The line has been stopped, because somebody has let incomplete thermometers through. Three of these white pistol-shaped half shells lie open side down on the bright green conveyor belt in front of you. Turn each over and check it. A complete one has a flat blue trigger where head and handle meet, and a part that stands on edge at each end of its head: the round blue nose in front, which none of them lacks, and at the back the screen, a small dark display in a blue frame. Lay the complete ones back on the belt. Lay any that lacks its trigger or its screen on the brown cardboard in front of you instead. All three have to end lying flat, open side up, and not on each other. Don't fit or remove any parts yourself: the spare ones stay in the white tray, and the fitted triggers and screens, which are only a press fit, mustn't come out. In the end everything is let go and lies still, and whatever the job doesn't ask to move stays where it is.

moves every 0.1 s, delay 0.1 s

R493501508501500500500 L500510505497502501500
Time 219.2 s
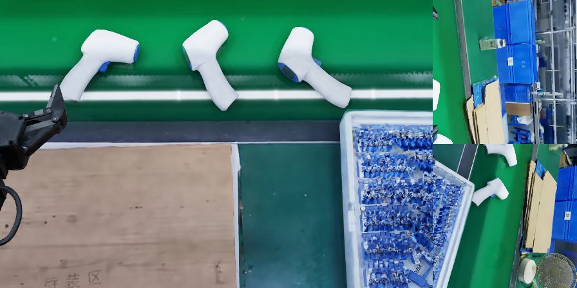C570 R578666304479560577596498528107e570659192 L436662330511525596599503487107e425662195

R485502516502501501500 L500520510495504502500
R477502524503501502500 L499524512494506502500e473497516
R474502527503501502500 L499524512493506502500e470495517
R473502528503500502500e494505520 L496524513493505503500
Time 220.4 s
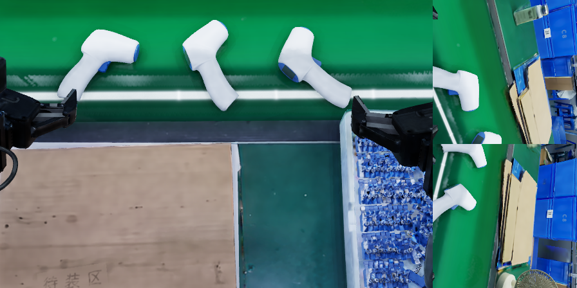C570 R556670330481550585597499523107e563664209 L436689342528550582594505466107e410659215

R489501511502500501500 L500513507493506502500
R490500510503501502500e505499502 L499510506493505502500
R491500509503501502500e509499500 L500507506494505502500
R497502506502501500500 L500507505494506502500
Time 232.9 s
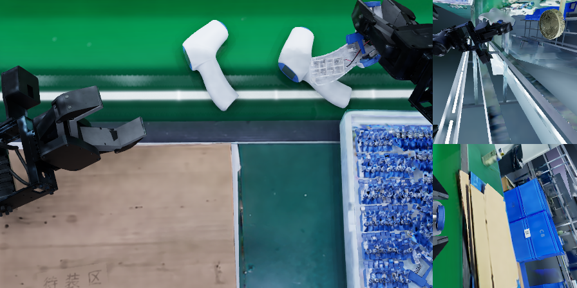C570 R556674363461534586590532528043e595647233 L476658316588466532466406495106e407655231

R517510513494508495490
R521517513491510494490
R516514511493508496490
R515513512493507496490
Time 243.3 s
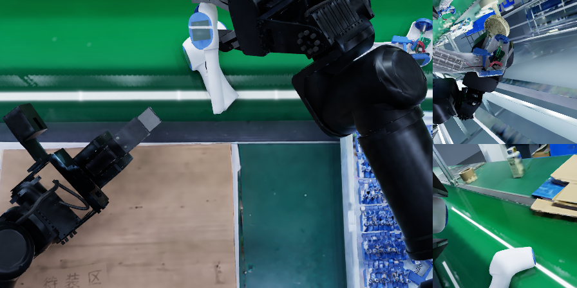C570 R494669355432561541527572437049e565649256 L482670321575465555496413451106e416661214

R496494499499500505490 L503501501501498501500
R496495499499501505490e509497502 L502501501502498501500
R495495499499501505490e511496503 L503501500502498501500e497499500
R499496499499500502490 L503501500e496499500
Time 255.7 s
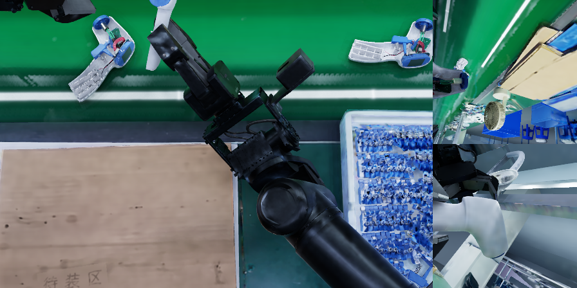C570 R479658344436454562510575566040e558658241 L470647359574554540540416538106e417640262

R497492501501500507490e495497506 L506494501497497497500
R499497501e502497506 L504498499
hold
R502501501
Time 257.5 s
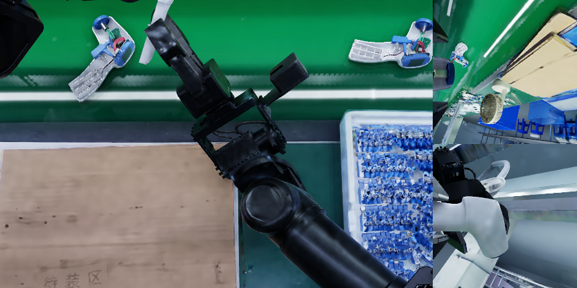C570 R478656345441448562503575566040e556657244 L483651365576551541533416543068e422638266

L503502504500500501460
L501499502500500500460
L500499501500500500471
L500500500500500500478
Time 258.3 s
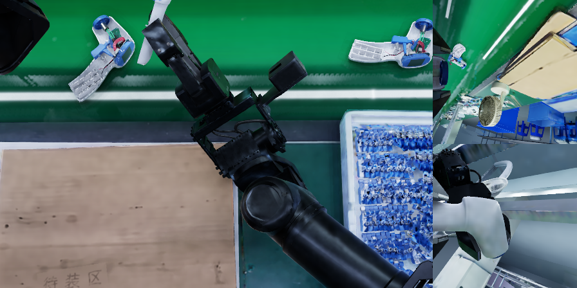C570 R478655345440448561503574567042e557657245 L484652366575552541535417543044e421636267

R504499499500500500518 L497499500
R506500498499500500505e512498503 L495498500e490495500
R513500496e520498500 L488501495501500501490e484498495
R517498493 L481505491502500504490
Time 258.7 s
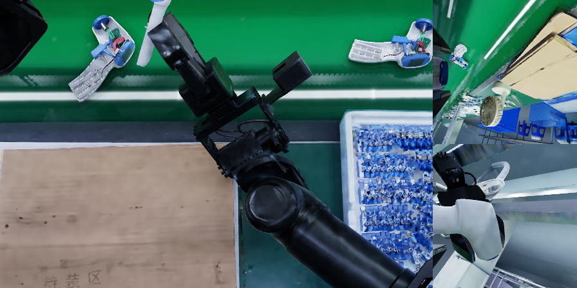C570 R479654345442447562503575566062e559657245 L484653365576552540534417544044e420636267

R521497495500500499540 L483511481503501508490
R519499495499500499540 L485517474504502512490
R512501496499500499532 L490513481503502509490
R510501497499500500513 L491514480503502510490
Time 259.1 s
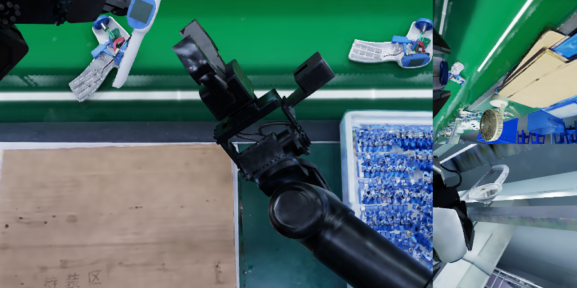C570 R486652342440447561503574567093e567656243 L477657359570558541544419539044e413639261

R510501496 L490517475505503515490
R509502498 L493514480504502511490
R508503498 L494514480504502511490
R508501497 L492518475505502514490
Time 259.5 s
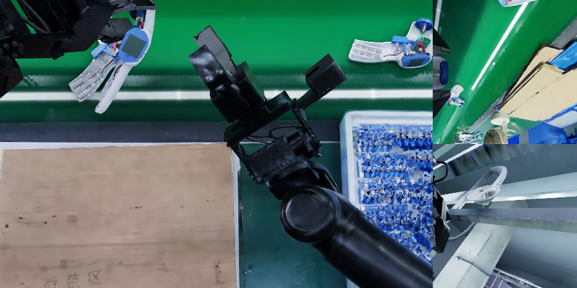C570 R489651341440447561503574567106e571656242 L473663350560567543559426532044e408643254

R507502498 L494514479503502510490
R506503498 L495516479503502511490
R506502498 L492519476505502515490
R505502499 L496515479503503510490
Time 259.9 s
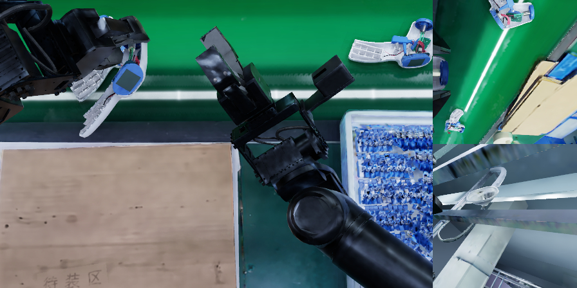C570 R492650340440447561503574567106e573656241 L470670342549574547573436525044e404645247

R505502499 L496515479503503511490
R505502498 L493519476506502515490
R505503499 L497515479504502510490
R505503499 L497517478503503510490
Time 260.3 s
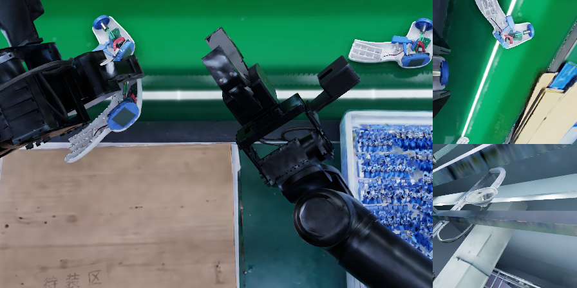C570 R493649339440447561503574567106e575655240 L468677333537578551583448519044e400647240

R506502498 L493519477505503515490
R504503498 L497516480502502511490
R504503499 L498517480503502510490
R505502499 L494521478505502514490
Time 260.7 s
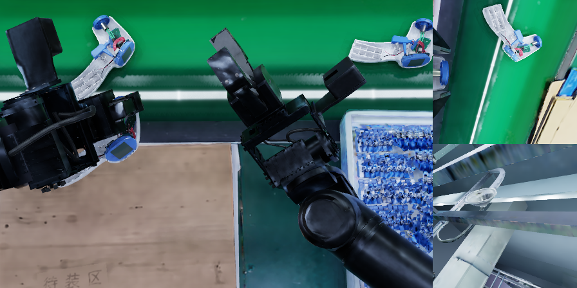C570 R495649339440447561503574567106e576655239 L465684326525580554592462513044e398648234

R505502499 L499518479502503510490
R503503499 L499518481503503511490
R501504499 L495523481506503515490e502506483
R501504500 L500520481502503510490e503506485
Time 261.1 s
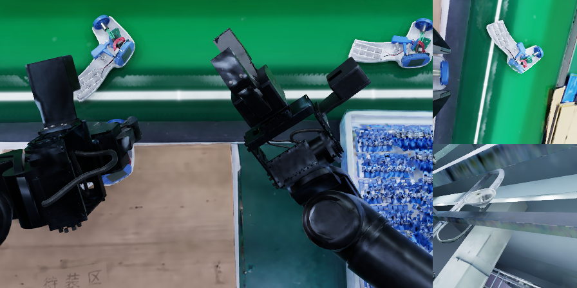C570 R496649338440447561503574567106e577655239 L462691319512579560598479508044e397650229

R501504500 L502520484501502509490
R501503500 L498522489505502512490
R501502500 L502524488503502509490
L502519493501502505490
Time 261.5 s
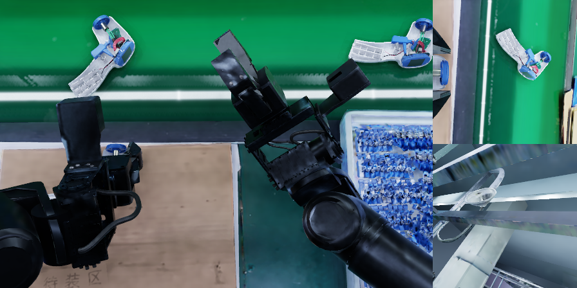C570 R496649338440448561503575567106e577655239 L461700314501577564600495504044e398652224

L501510499
L500506500
L501502500500499500524
L501500500500499500524
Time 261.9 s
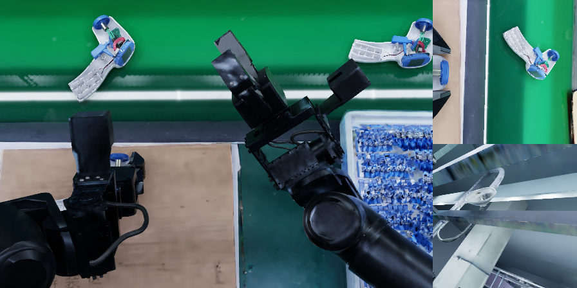C570 R496649338440448561503575567106e577655239 L462705313499576565600498503045e399652223

L501496499500500499520
L500494498500500500506
L499486495
L499480491
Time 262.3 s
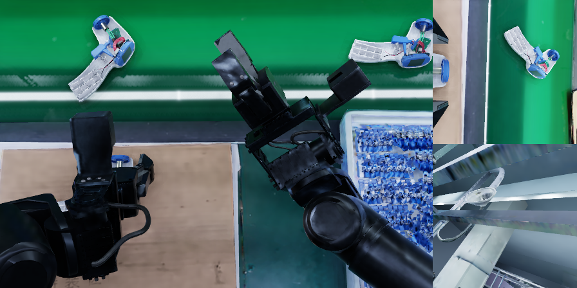C570 R496649338440448561503575566106e577655239 L462703311499576564600498504067e399652223

L499475490501500500539
L499473489501500500539
L500483493500500500528
L500484494500500500510
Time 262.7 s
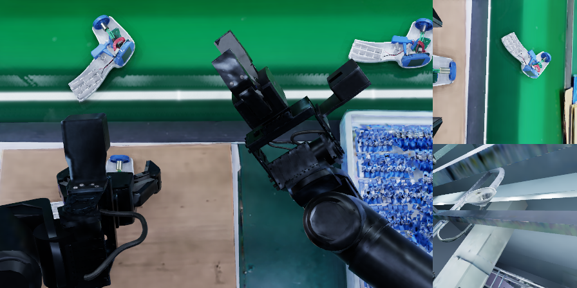C570 R496649338440448561503575566106e577655239 L462695308499576565600498504096e397651222

L499482493
L499481494e499500494
L499490496e501502494
L500492497
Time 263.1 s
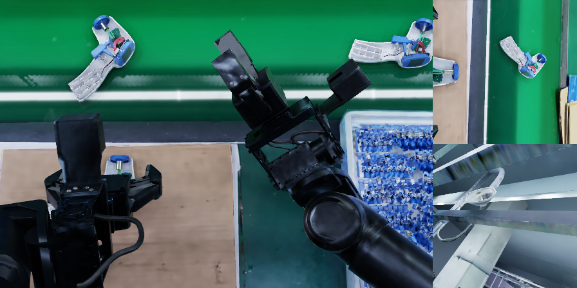C570 R496649338440448561503575566106e577655239 L462689305499577564600499504107e396651221

L500491496
L500490497
L499492497
L499493498
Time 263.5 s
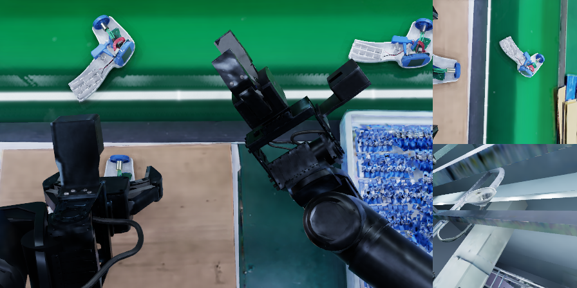C570 R496649338440448561503575566106e577655239 L462686303499577564600498504107e396651220

L499494498
L499494498
L499494498
L499495498
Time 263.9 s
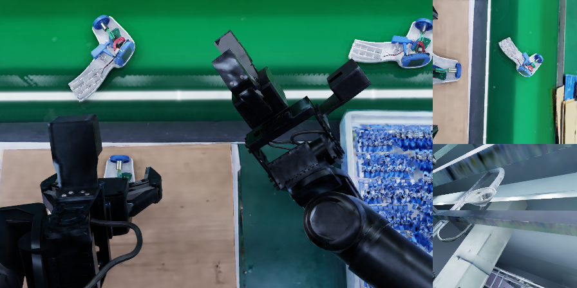C570 R496649338440448561503575566106e577655239 L462683302499577564600498504107e396651220

L499497499
L498498500
hold
hold
